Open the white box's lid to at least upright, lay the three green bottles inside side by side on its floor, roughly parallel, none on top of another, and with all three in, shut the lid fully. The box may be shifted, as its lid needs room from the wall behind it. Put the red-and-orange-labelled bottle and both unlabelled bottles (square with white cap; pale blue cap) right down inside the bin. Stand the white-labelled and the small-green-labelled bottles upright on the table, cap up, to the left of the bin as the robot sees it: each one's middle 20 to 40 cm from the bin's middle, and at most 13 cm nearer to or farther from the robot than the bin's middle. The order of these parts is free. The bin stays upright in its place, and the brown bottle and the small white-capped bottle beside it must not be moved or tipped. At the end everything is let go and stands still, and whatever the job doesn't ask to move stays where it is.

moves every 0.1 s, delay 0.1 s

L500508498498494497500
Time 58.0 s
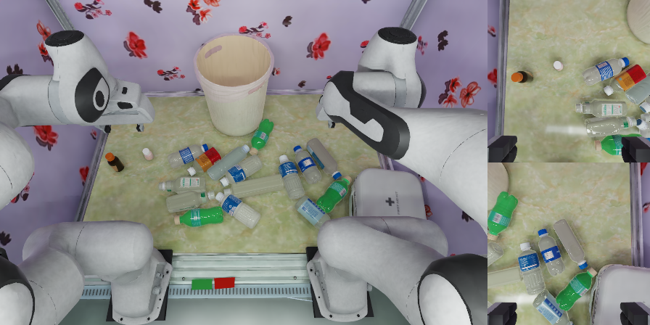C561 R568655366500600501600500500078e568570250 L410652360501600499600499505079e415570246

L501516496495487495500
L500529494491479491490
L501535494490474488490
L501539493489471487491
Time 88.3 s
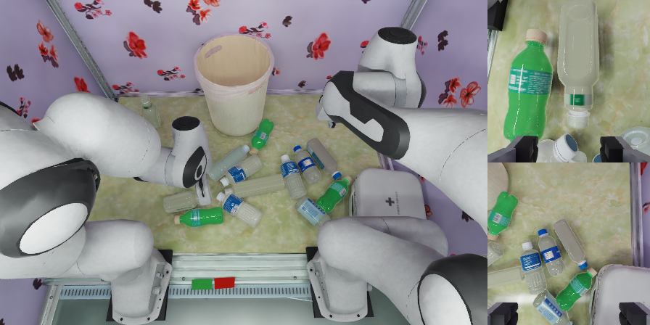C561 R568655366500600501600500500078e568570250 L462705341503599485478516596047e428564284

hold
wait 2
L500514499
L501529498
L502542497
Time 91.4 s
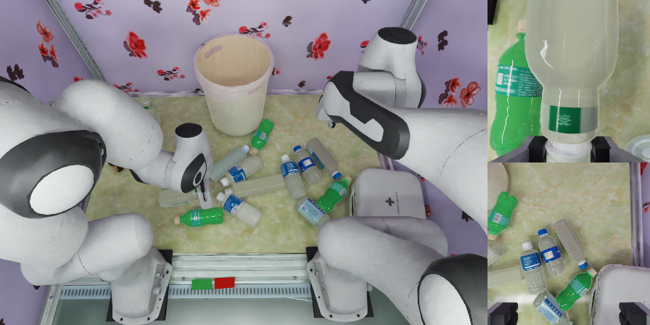C561 R568655366500600501600500500078e568570250 L461707340503599485477516596031e428565289

L490467526508492490500
L480475538513489482500
L479477542518488479500
L481475544522487477500
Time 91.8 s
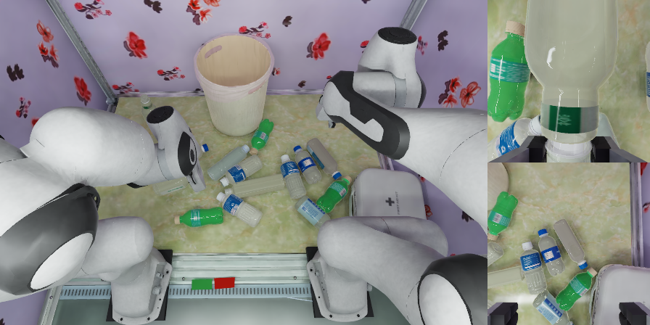C561 R568655366500600501600500500078e568570250 L455695355525597506464504593031e428564274

L481474544521487477500
L480471549521487476500
L479471552521486476500
L478474551521486477500
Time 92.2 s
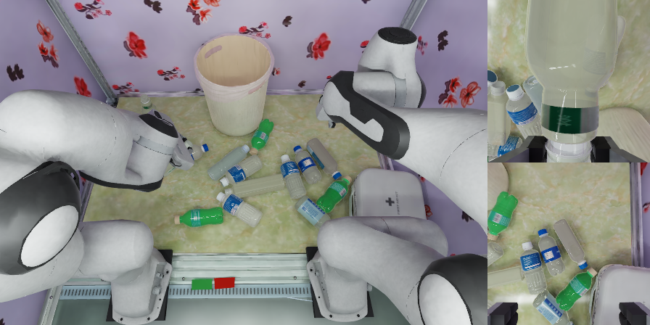C561 R568655366500600501600500500078e568570250 L446683375549577540445492583031e423564278

L477476551521486477500
L477486551521485477500
L478495551521485477500
L478507551521486478500
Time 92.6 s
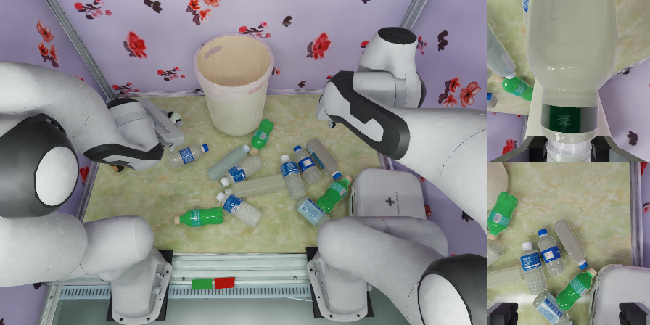C561 R568655366500600501600500500078e568570250 L436676395557542570425492565031e416565291

L477510550521486478500
L480515541517488482500
L486518533513490486500
L495522518507495493500
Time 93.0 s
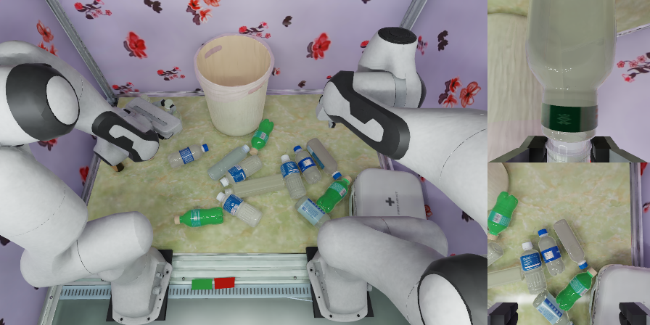C561 R568655366500600501600500500078e568570250 L427683412550508586414500550031e406572314

L498526507503498498500
L500521500
L499511501
L500502502501500500524
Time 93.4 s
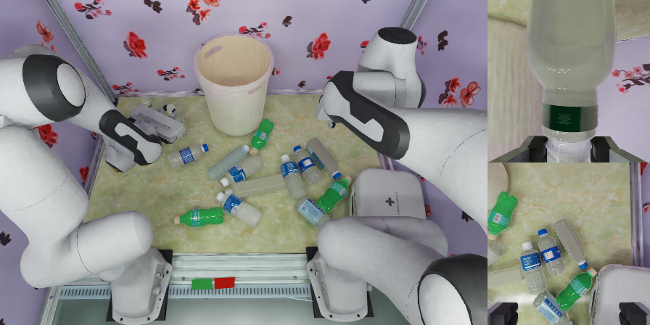C561 R568655366500600501600500500078e568570250 L426692414549506587413501549031e402578324

L500499501501500500524
L501499501501500500515
hold
hold
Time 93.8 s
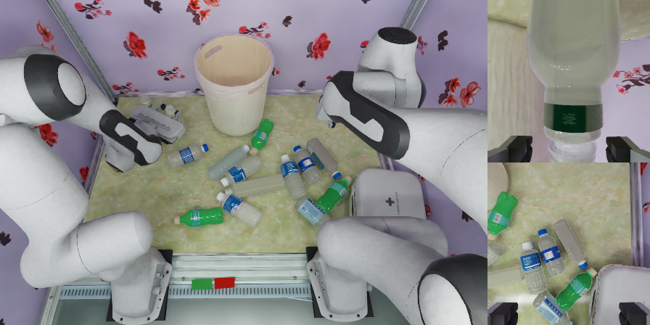C561 R568655366500600501600500500078e568570250 L427692414549506587413501549055e402578325

hold
hold
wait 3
R506507500497494503500 L497487496
R513515501494489506500 L495473492
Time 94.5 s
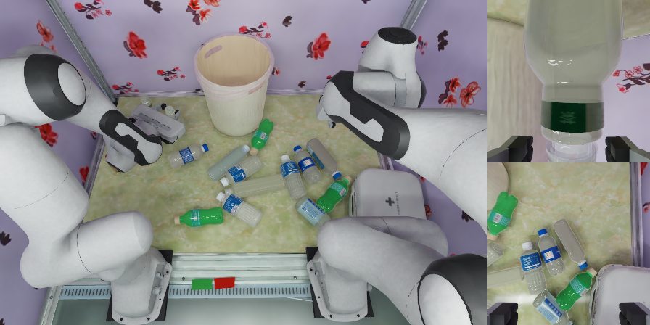C561 R569656366500600500600500503078e569569253 L427691414549505587413500549055e403576321

R523527503490482512500 L490459481
R527531504488477515500 L488456474
R530534504487475516500 L507469474499508502500
R531533504487474516500 L529482477500516505500
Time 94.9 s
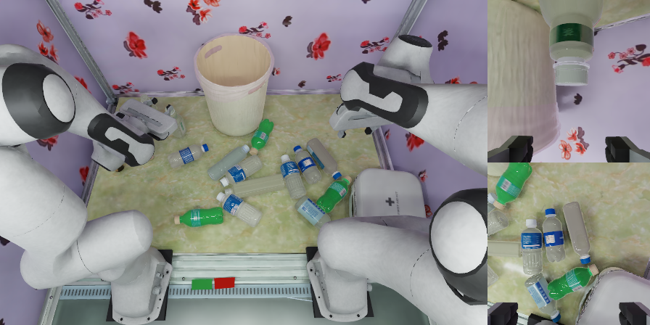C561 R580669366484597481592521533078e573565270 L424675405551505586414499552055e407569309

R530534504486474516500 L550497484500522506500
R531534505486474516500 L556503486500523507500
R532534506487474515500 L562505483501526509506
R532534505487474515500 L563505480502527510506
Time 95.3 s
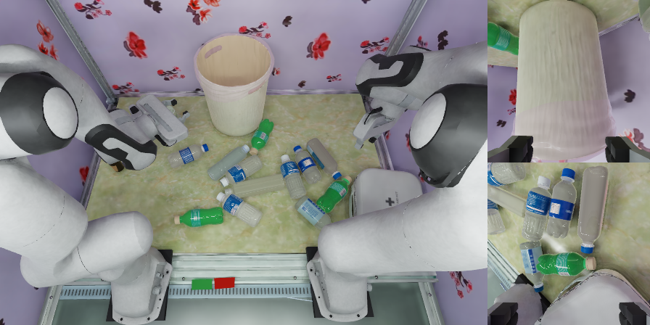C561 R592683366476586454566549557078e574566299 L448674398577511563438490578055e412567304

R532534503486474516500 L561505475503527510507
R533534504486474516500 L560506473503527510500
R532532505487476514500 L559507469504527510506
R530529504488477513500 L557508468505528511505
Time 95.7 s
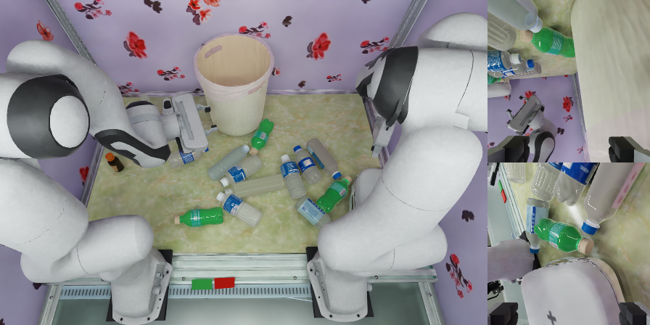C561 R605698367481569430528572563078e574577326 L475677387594521529476479595061e416568306

R521520503491483510500 L554508464506528511506
R515514503494489506500 L553508463506528512500
R506504502498495503500 L551508465508529512506
R502500501 L549508469509530512505
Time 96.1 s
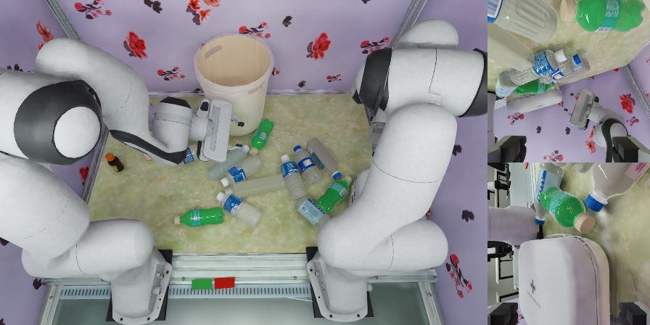C561 R612705367488560421509580560078e575585338 L498679370593535491521468592066e422569309

L545509477510531512506
L541510481511530512505
L539510483513530511507
L538510482514530510505
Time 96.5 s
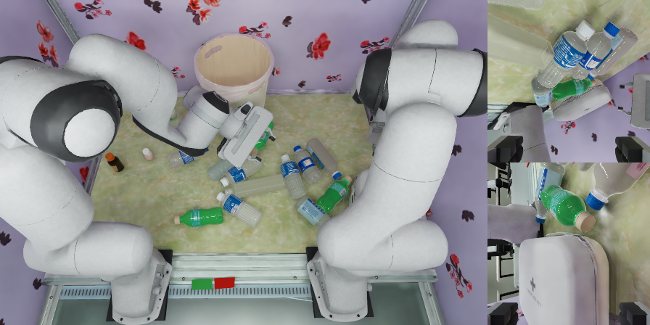C561 R612704368488560421509580560078e575586339 L517683360575553459564460566071e428573314

L537514482514530510505e525514514
L536517484515529510500e528516514
L536520484516529509500
L536520485517529508500
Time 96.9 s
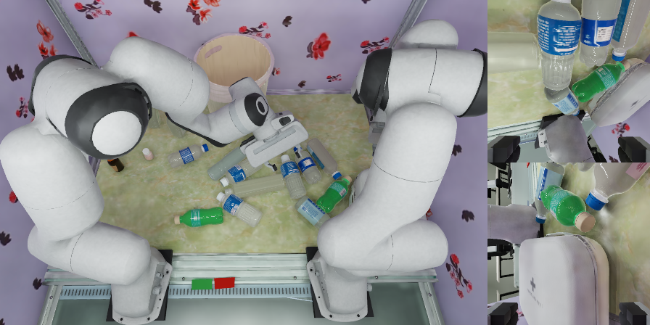C561 R612704368488560421509580560078e575586339 L533689351545571446589460521074e439579320

L535521485517529507500
L537521484518528506500
L539520482518528504500
L539519482519528504500
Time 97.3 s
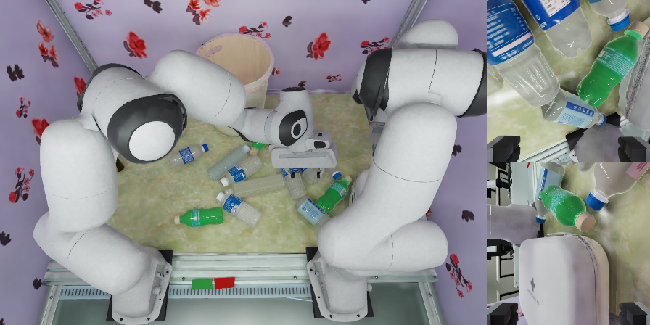C561 R612704368488560421509580560078e575586339 L548698342517587453590467471074e452587322

L538518482518527503500
L538517482518525502500
L528512487513518501500
L519508493509512500500
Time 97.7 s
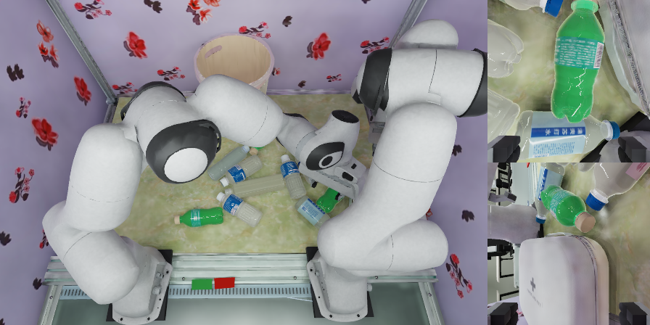C561 R612704368488560421509580560078e575586339 L564705333501596472573480435074e464594318

L506502502504505500500
L501500504
L499499502
hold
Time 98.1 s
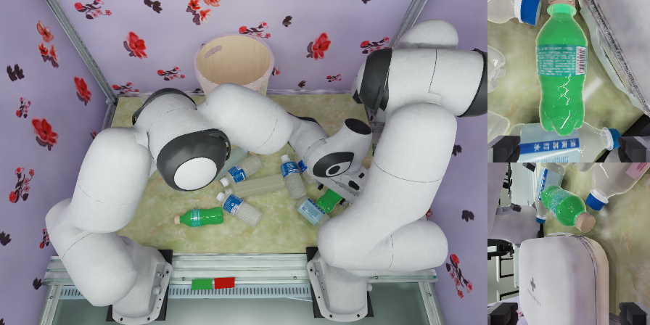C561 R612704368488560421509580560078e575586338 L565706333499597474570482431074e467597317

hold
L500514500
L501529499
L502543497501501500500
L503543496
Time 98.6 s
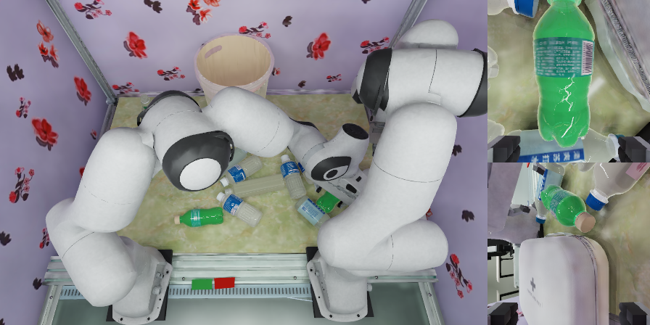C561 R612704368488560421509580560078e575586338 L565716332499597474570482431074e470600318

L502529496
L501520497
L501508500500500500495
L501503501500500500495
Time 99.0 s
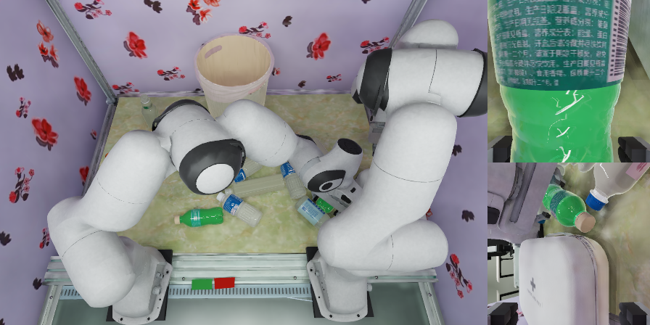C561 R612704368488560421509580560078e575586338 L565726330499597475570483430074e473606319

L501499502501500499495
L500499501501500500495
L500500500500500500495
L500500500500500500495
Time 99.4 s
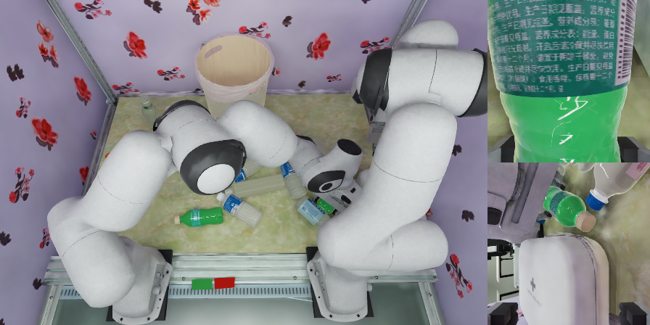C561 R612704368488560421509580560078e575586338 L565726331499597475570483430060e473607320

L500500500500500500495
L500500500500500500495
L500500500500500500495
L500486501500500500507
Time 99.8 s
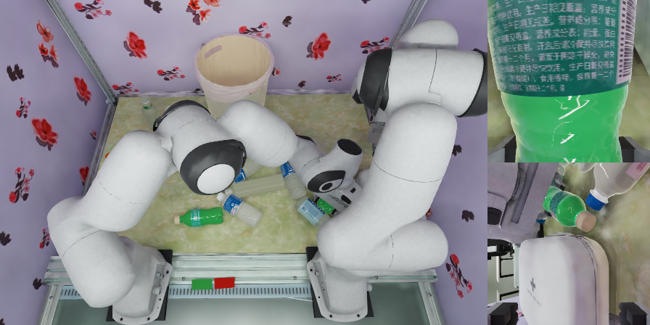C561 R612704368488560421509580560078e575586338 L565726331499597475570483430060e473605319

L500471502
L499464501
L498469500
L499489499
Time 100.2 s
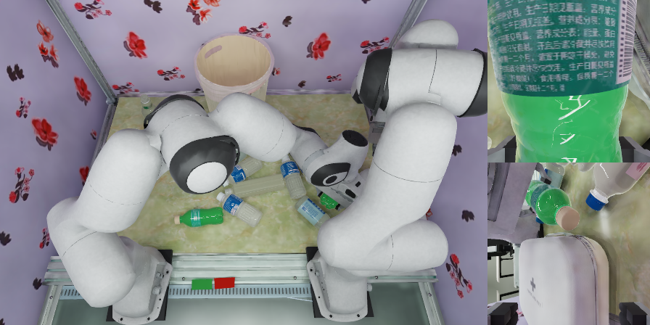C561 R612704368488560421509580560078e575586338 L566713332499597475569483430060e470601318

hold
L499502499
hold
hold
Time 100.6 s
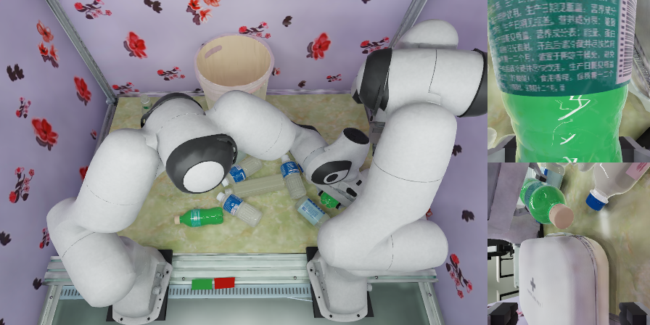C561 R612704368488560421509580560078e575586338 L565713331499597475570483430060e469598317

hold
L499487500
L498475500
L482474502501504500500
L467484504501507500500
L449498507501510500500
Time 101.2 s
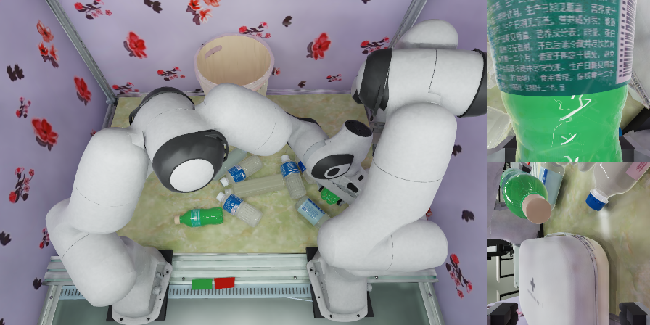C561 R612704368488560421509580560078e575586338 L559705332497597476566484427060e464592316

L443500509502512500500
L437500508502513500500
L437500507502513500500
L436502508502514500500
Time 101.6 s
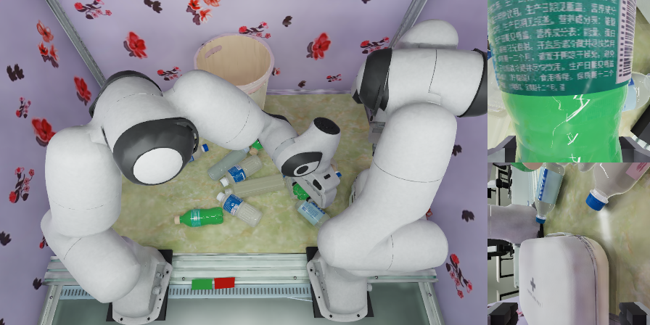C561 R612704368488560421509580560078e575586338 L534705336493597479551485415060e452582313

L436502509503514500500
L437502508503513500500
L437503508503513500500
L437504509502514500500
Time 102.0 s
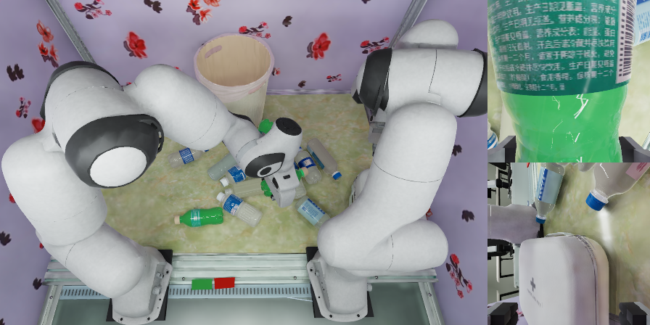C561 R612704368488560421509580560078e575586338 L508706339489598484533489406060e441573307

L436504509502514500500
L436504509503514500500
L436503509503514500500
L437504509503514500500
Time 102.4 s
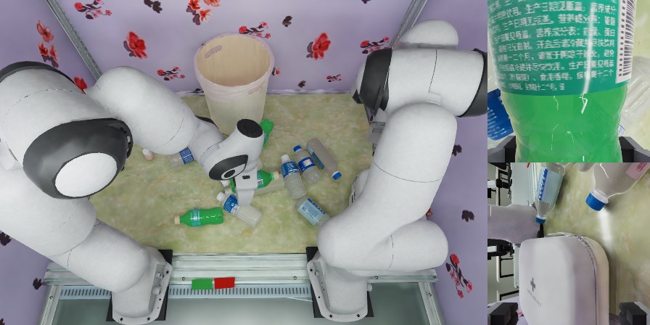C561 R612704368488560421509580560078e575586338 L481708343485598490513491401060e432568301

L437504510502513500500
L437505510503513500500
L436505510503514500500
L437506510503514500500
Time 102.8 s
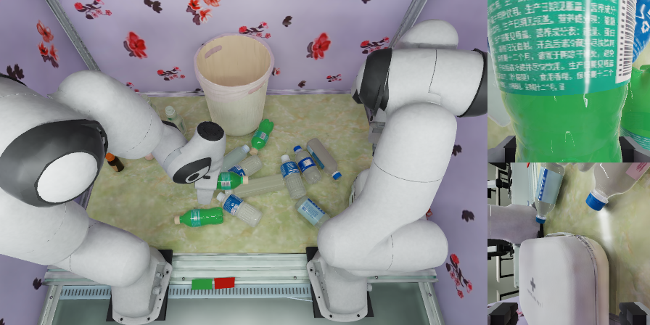C561 R612704368488560421509580560078e575586338 L455710347484599496493495400060e424566297

L438508510502513500500
L448511509502512500500
L456513508502510500500
L475523505501506500500
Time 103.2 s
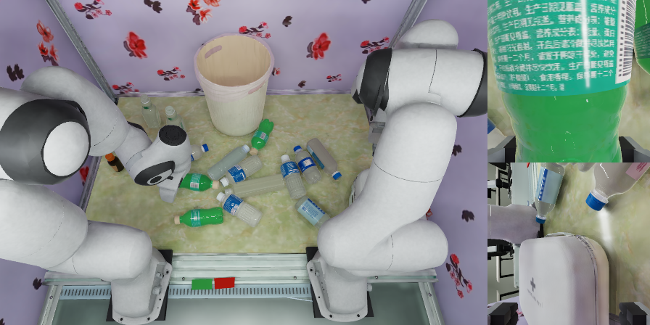C561 R612704368488560421509580560078e575586338 L433714350483599501476497403060e418567302

L489531503
L500528502
L501519503
L500505503502500501516
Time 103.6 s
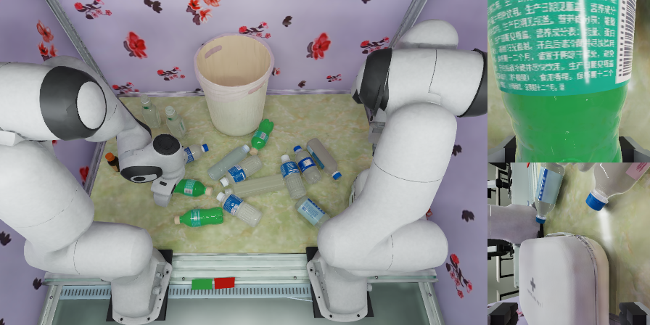C561 R612704368488560421509580560078e575586338 L430724350483599501474497403060e416572316

L499501501501500501516
L500500501500500500511
hold
hold
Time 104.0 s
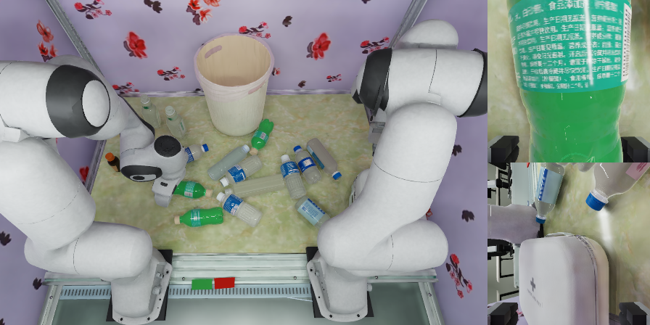C561 R612704368488560421509580560078e575586338 L430724350483599502474497403076e417573317

hold
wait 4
L500488501499500501500
L500476501497500501500
L497468499496499501500
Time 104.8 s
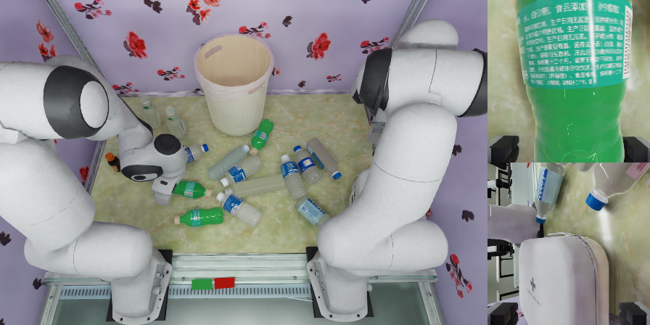C561 R612704368488560421509580560078e575586338 L430720351483598500474496403076e417570311

L494470497496497501500
L494474499496496500500
L495474500496496500500
L480467501495486500500
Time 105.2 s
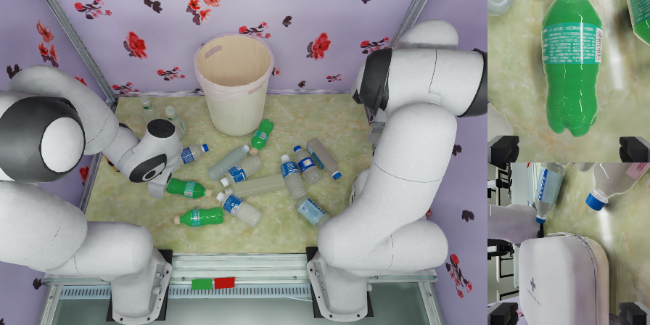C561 R612704368488560421509580560078e575586338 L427709351483598494479491403076e417565292

L465460504494476500500
L455456508498472498500
L456457508503471498500
L458460506507471498500
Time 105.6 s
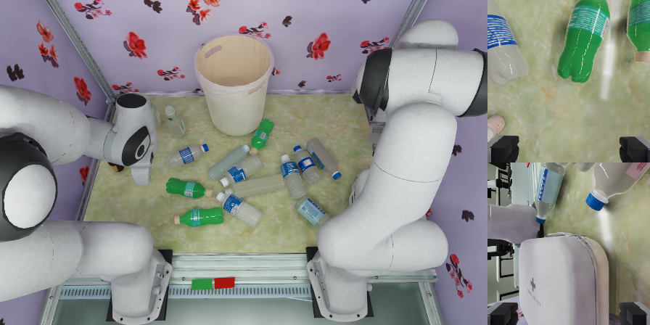C561 R612704368488560421509580560078e575586338 L411692354489599487519489402076e415563273

L458459507508472498500
L457458507507472498500
L457459507506471499500
L460461507504473499500
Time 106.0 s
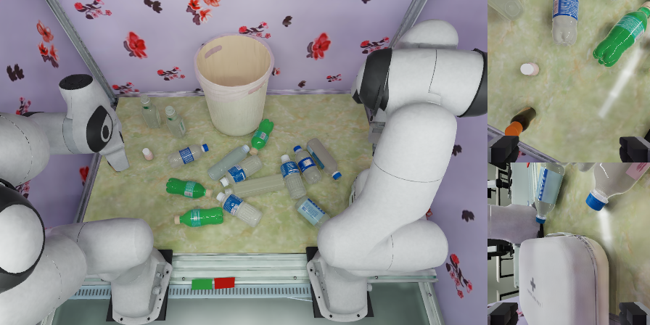C561 R612704368488560421509580560078e575586338 L392674357496600495559499419076e416565259

L463465507502475498500
L474475505501482498500
L483483503501489499500
L496495501500495499500
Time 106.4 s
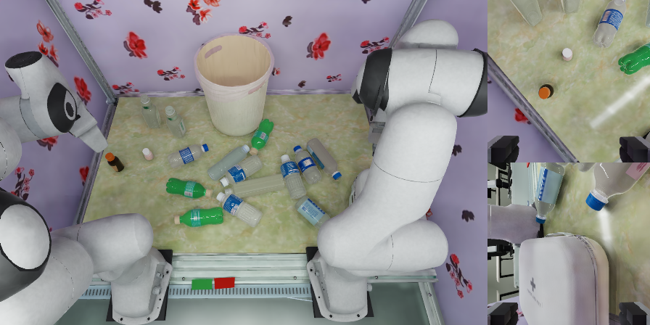C561 R612704368488560421509580560078e575586338 L380663360499600498578499438076e418566256

L499498500
hold
hold
hold
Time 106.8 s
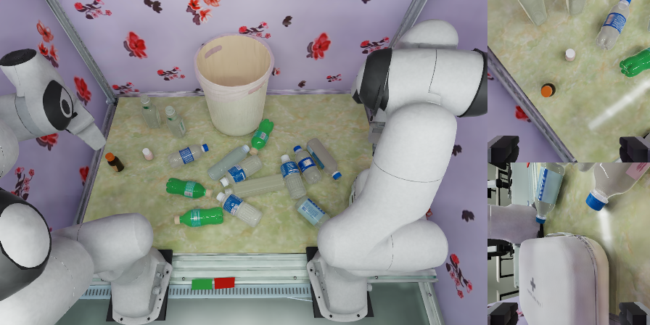C561 R612704368488560421509580560078e575586339 L380663359500600498579499439076e418566256

R500509493
R499518487498500500500
R498527481
R498528482497500501500
R498517484
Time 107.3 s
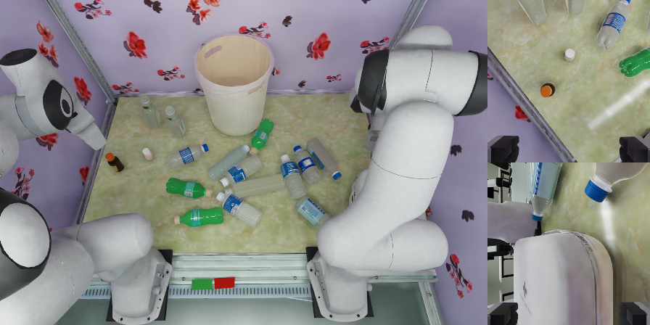C561 R611713361488558419509582557078e576588341 L380663360500600498579499439076e418566256

R499508486
R498502488
R498500488
R499495492
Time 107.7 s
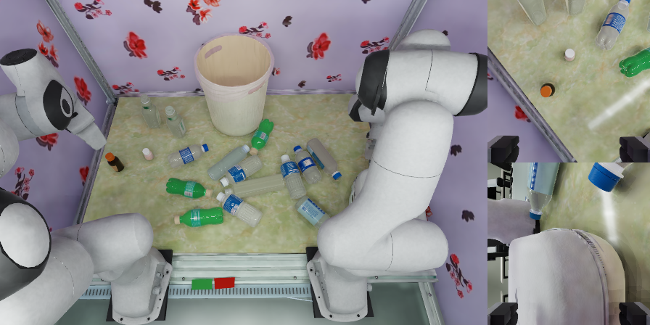C561 R610715356487557419508582557078e576588340 L380662360500600498579499439076e418566256

R500489496
R502485498498499503500
R503487499496499507500
R505490500495499510500
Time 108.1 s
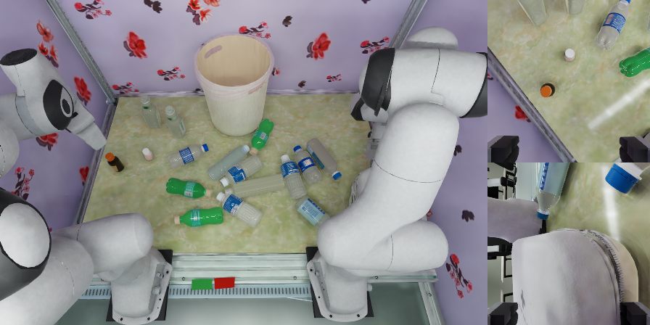C561 R610710355485555418503583555078e577586339 L380663360500600498579499439076e418566256

R506491502495500511500
R506490502494500511500
R506490503494499511500
R503496502494499507500
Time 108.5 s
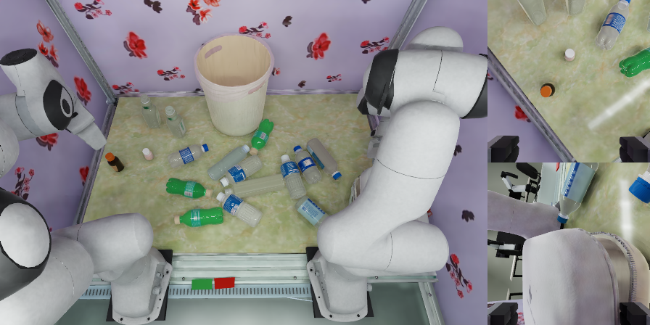C561 R613706355477545414489587548078e580589341 L380663360500600498579499439076e418566256

R501501501493498504500
R499506499492498502500
R499509499491498501500
R500506500495499500495
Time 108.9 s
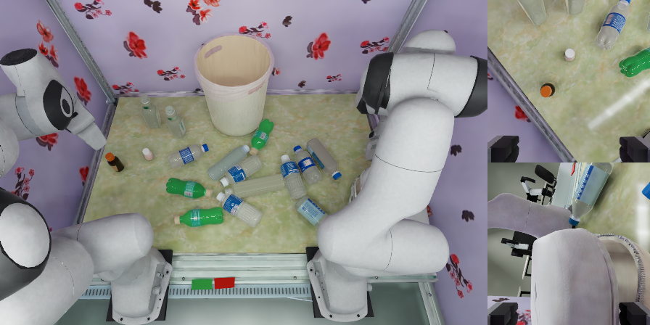C561 R612708355477535409484591539078e581594345 L380662360500600498579499439076e418566256

R500501501498499500495
R501497501501500500491
R500499500500500500491
R500501499500500500495
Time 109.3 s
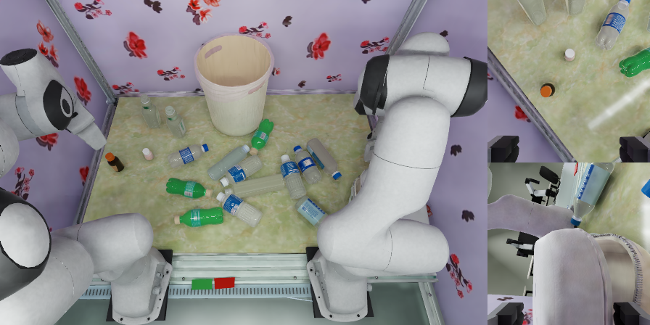C561 R612707355477534409484591538061e581596346 L380662360500600498579499439076e418566256

R500501499500499500491
R501500500500500500491
R500500500500500500491
R500500500500500500491
